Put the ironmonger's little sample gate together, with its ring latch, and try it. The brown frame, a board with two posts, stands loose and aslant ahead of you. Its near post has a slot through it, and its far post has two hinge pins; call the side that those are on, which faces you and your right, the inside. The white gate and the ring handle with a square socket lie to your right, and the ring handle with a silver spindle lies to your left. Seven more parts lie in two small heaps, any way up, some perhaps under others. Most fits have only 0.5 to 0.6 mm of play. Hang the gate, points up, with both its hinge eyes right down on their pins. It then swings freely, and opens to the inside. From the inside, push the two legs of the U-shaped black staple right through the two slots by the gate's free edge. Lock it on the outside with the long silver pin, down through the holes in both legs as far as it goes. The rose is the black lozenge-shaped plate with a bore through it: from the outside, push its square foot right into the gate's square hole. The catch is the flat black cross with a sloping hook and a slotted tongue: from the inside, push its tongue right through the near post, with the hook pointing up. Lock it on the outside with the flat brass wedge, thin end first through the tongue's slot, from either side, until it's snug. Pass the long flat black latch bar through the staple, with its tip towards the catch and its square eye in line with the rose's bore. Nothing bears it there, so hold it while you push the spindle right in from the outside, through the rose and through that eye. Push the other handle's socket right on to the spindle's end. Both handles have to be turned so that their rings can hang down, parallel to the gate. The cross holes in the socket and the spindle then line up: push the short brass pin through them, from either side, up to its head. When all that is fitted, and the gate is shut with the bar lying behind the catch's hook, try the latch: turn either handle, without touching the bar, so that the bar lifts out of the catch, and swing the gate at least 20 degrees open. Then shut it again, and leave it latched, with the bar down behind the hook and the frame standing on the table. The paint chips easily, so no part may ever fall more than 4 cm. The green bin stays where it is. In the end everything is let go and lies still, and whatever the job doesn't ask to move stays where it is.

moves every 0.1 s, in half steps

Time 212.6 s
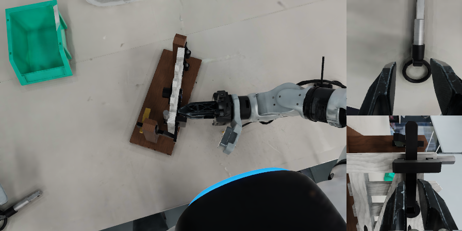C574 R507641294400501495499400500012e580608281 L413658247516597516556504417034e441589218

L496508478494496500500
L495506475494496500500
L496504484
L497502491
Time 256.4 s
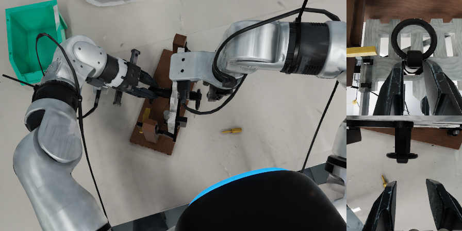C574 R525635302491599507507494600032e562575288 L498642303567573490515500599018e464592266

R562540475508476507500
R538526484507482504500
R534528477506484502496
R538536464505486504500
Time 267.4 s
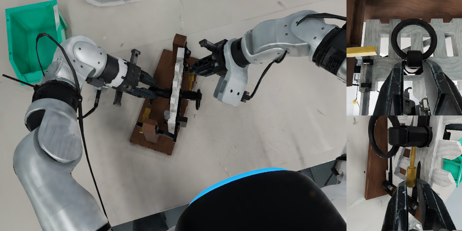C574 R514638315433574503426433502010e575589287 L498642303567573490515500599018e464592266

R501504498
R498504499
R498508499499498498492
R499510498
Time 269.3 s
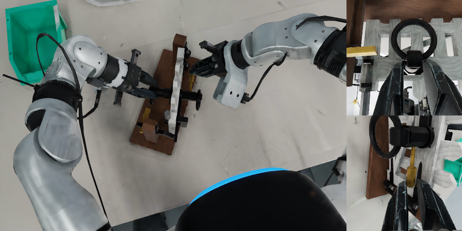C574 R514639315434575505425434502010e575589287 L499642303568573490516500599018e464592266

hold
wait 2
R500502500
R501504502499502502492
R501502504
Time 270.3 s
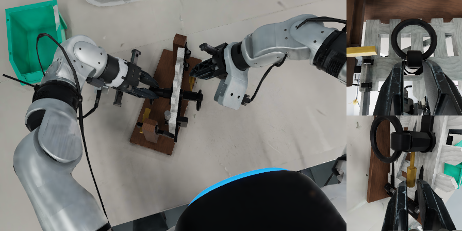C574 R514640314434575503425433502010e575590287 L499642303568573489516500599018e464592266

R500498506
R500498506
R501498504
R503498505
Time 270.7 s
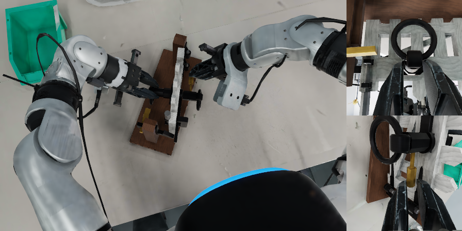C574 R514640314433575503425433502010e575589287 L499642303568573489516500599018e464592266

R501496502
R501498504502502501492
R498498506
R500500506
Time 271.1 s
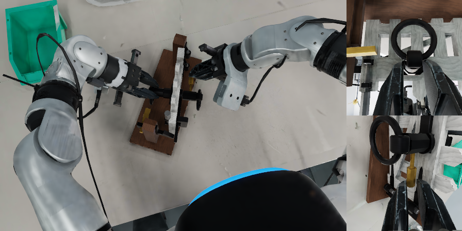C574 R514640314433575503426433502010e576589286 L499642303568573489516500599018e464592266

R501502504499502502492
R503502503
R506500502502504501492
R506496502
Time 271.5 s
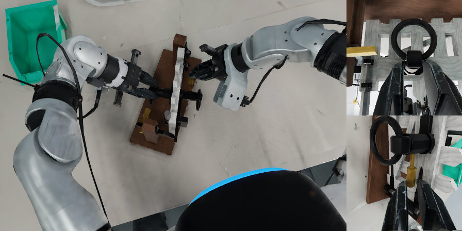C574 R514640313432574504426432503010e576590286 L499642303568573489516500599018e464592266

R505494504505502497492
R501496502
R499498504
R501498502
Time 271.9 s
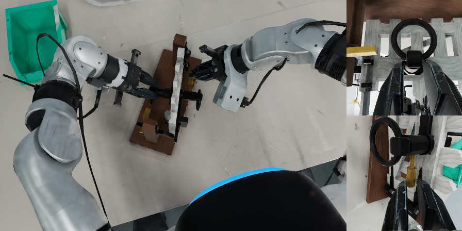C574 R514639313433574505426433502009e576589286 L499642303568573489516500599018e464592266

R501500502500500500492
hold
hold
R503500503
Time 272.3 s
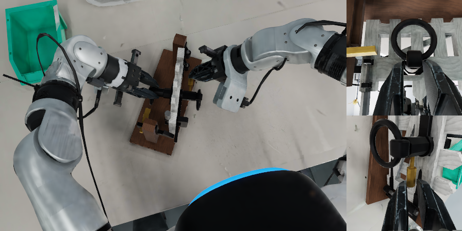C574 R514640313433574504426433502009e577589286 L499642303568573489516500599018e464592266

R503500503
R501500502
R501500502
R501500502
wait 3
R501498496504502499492
R503496490507504498492
R501498490505502497492
R499500489
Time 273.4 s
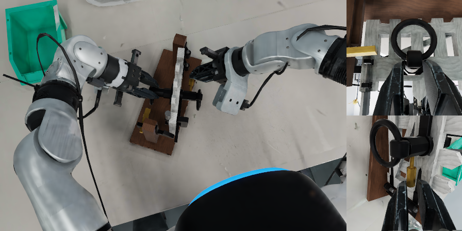C574 R514639312433574508426433502009e578589285 L499642303568573489516500599018e464592266

R498502487
R498500487
R498502485
R499502489
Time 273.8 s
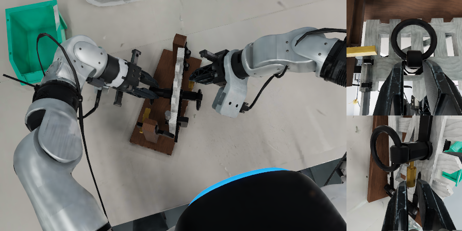C574 R514639311434574509425433502009e579588285 L499642303568573489516500599018e464592266

R498502491
R498502491
R498502491
R498500493
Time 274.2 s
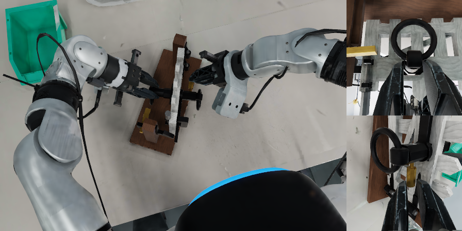C574 R514639311434574509425433501009e579588284 L499642303568573489516500599018e464592266

R500500494
R500502494
R499500496
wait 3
R498502491
R498502487
R498502485
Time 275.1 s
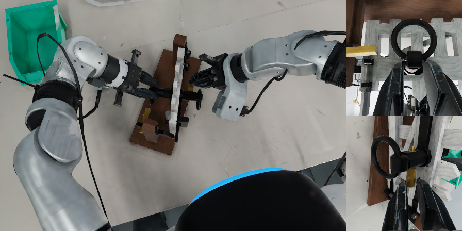C574 R514639309434575508425434501009e579588284 L499642303568573489516500599018e464592266

R498502491
R498502491
R498502491
R498502491
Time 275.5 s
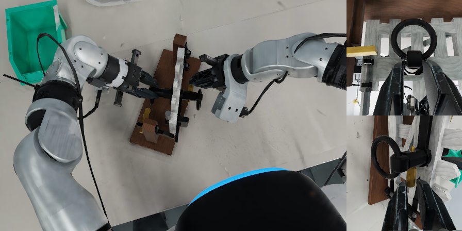C574 R514639309434575509425434502009e580588284 L499642303568573489516500599018e464592266

R498502493
R497502495
R498500499
R498500499
hold
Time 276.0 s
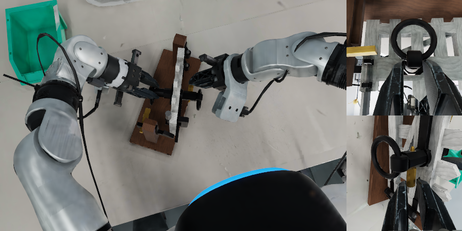C574 R514639309434574508425433501009e579588284 L499642303568573489516500599018e464592266

hold
hold
R499502498498498499514 L498502499499498502518
R499502498498498499508 L498502499499498502518
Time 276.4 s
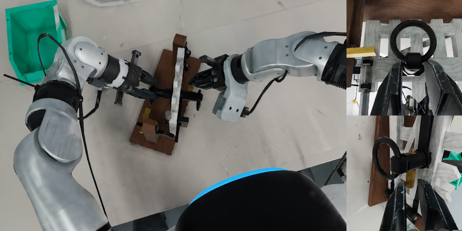C574 R514639308434575505425434500015e579588284 L499643303567573490515501599026e464592266

L498500499500500500513
R500498513502506501500 L498494501
R505492512 L497484503
R510486507 L499478504
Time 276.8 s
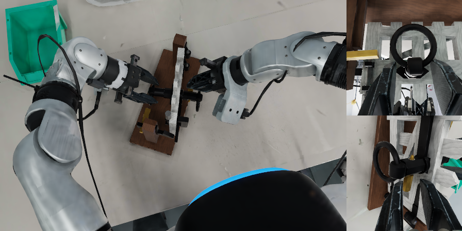C574 R514639308434575505425434501017e580588284 L498642303567573489515501599033e464592266

R524474503502502501506 L500464500499498498500
R531466501499502502506 L501452498495496496500
R529470494486516506510 L500440487481486488500
R522478490472528508508 L499434477468478482500
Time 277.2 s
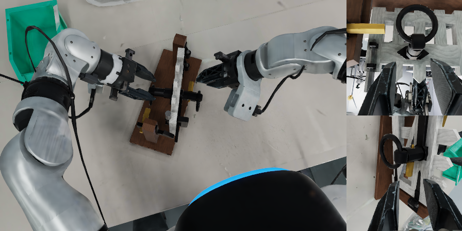C574 R519634308433574506426433508027e583586281 L497634302569571488510507599033e462587264

R519488487459544513511 L495426467453468475500
R517500486450552512508 L497422461446464471500
R515506486446556513510 L498426458440466465500
R510510486443556514507 L501434454437468460500
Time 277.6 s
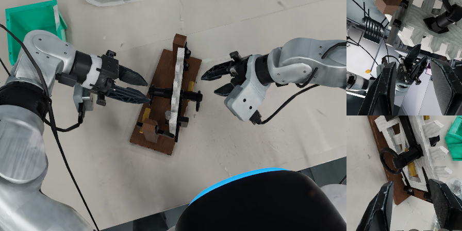C574 R522634306430571507440436548040e587585277 L495621296583554484492538592033e457581259

R512512487443558514511 L505444456436472456500
R512512489444558512508 L505448456437476452500
R512512489446558513510 L508458459441480447500
R510514486446558513507 L512460460444484443500
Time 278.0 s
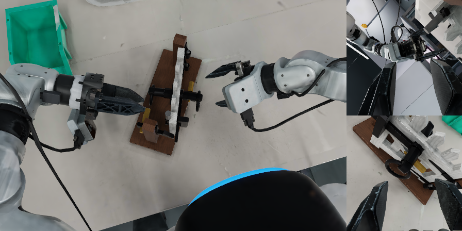C574 R524636303427567509468454583053e589584274 L494615289597520487494573568033e451585253

R512514487446558513511 L517458463449490441500
R510516486446556513508 L517456465452490439500
R509516490453548511500 L514462469452490439500
R507516492460540509500 L513466471450486439500
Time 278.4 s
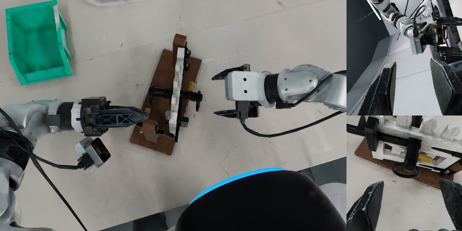C574 R525638301425565512499480598062e591584272 L495611284598483496517590541033e446594247

R502516494469530505500 L509480471445484441500
R499518496476526503500 L506486473442482445500
R490522497485516502500e497520510 L503496476438482450500e484540449
R484524497494506500500e493524515 L501502477435482453500e485538445
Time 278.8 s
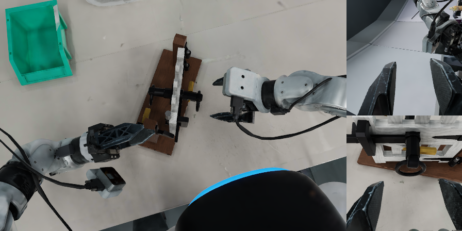C574 R524641299425565513513495599062e591586273 L494613280588457521541591510033e443600239

R486510504 L499498481436482456500
R495498511 L500498485437482458500
R501500504 L498512487432482461500
L498522487428482461500
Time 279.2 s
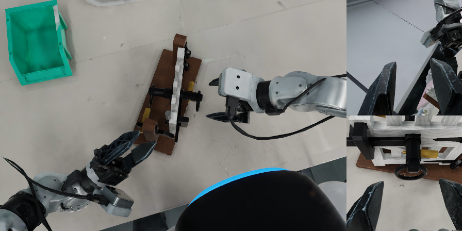C574 R523642300425565514514494599062e590587274 L493617278574453549561577483034e441603231

L495526488426482463500
L495530488423484464500
L493534488423484466500e496492457
L494536486421484465500e496488457
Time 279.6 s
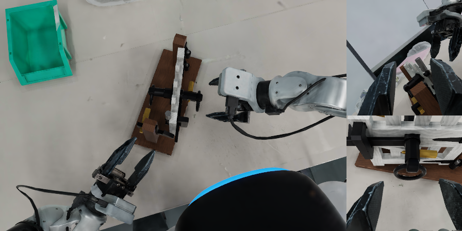C574 R523642300425565515514494599062e590587274 L491625276559471575576552460034e441602225

L496532486423484466500
L497528489426484467500
L498532485432486469500
L500530485439488473500
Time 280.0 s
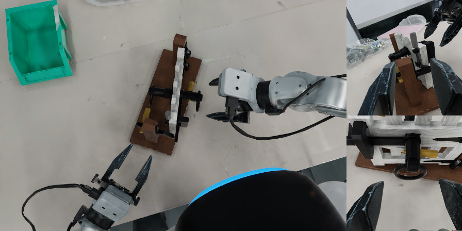C574 R523642300425565514513493599062e590588274 L489632274549497587585521453034e440598220

L502524486453490477500
L503520489462492482500
L505514489471494485500
L505510489475494486500
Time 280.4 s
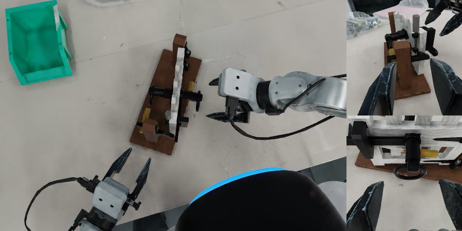C574 R523642300425565514513493599062e590588274 L488636273545511589589505454034e440596219

L507504490485498489500
L507500492492500491500
L507498492495500494500
L506496494495500494500
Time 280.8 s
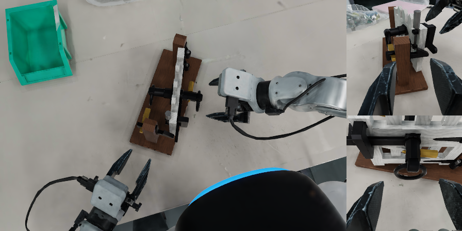C574 R523642300425565514513493599062e590588274 L488637273545514588589502455034e440595218

L506496494495500494500
L508496494497500495500
L506498494
L504498495
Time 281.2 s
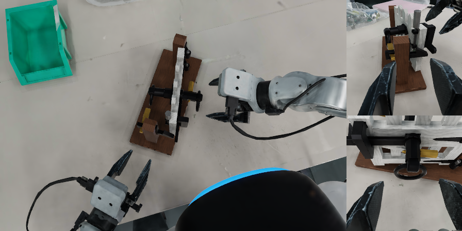C574 R523642300425565514513493599062e590588274 L488637272544515589590500456034e440595218

L503498497
hold
hold
hold
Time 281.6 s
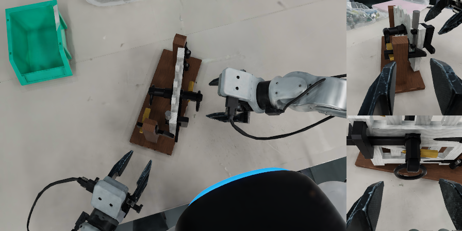C574 R523642300425565514513493599062e590588275 L489637272544515588589499455034e440595218

hold
hold
R490512505489504501500
R479526508479506502500
R476528510480506502500
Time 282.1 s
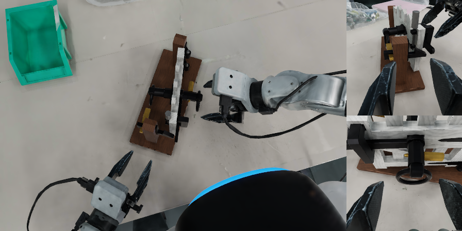C574 R520645300425565511514500599062e588590277 L489637272544515588589499455034e440595218

R482522511491506502500
R487514509
R489510507
R494506505
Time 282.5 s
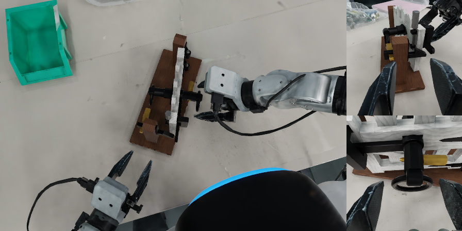C574 R517647301425565510515502599062e585592280 L489637272544515588589499455034e440595218

R499504504
R501502502498502499460
R502502501498502499460
R500500500498502499460
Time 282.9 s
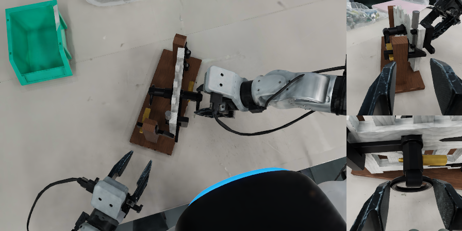C574 R517648301425565510515502599046e585593280 L489637272544515588589499455034e440595218

R500500500498502499460
R500500500498500499460
R500498500500500500460
R501498498487500502490
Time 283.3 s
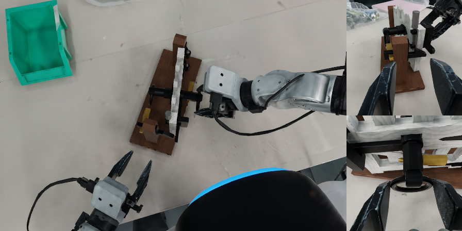C574 R517648301425565510516504599046e585593280 L489637272544515588589499455034e440595218

R499498496476500503490
R499498496470500503490
R499500496468500503490
R501498496472500504490
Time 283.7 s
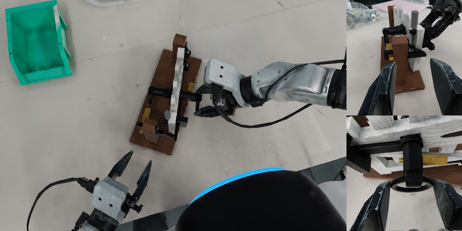C574 R516647300423564498515521597046e584593281 L489637272544515588589499455034e440595218

R501498496474502503490
R501498496485502502490
R502500501494500500490
R492500500498510499490
